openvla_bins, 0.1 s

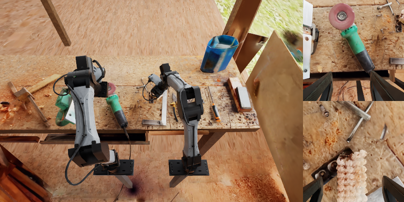R 31 -68 1077, -38 26 89, 58 -68 45, 78. L -241 -42 769, -1 12 99, 100 2 1, 51. Camera 918, 1 -56 -83

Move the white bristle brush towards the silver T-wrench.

128 131 132 128 128 128 202 128 128 128 128 128 128 133
